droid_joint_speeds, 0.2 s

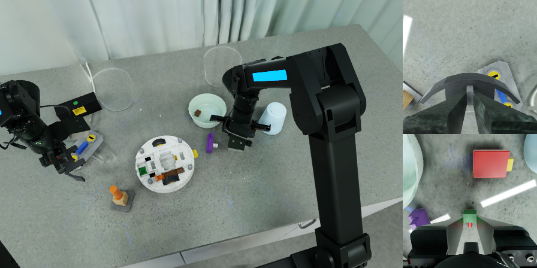R joints 5 132 88 -52 -5 -147, 381 -199 27, -15 9 -98, -47 -88 -1, 19. L joints 4 121 88 -55 1 71, 399 281 108, 0 0 -100, 93 38 0, 8. Camera 28 15 713, 50 -15 -85, -26 -96 1

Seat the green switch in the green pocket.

[0.01, -0.20, 0.05, -0.28, 0.04, 0.02, 1.00, 0.00, 0.00, 0.00, 0.00, 0.00, 0.00, 1.00]
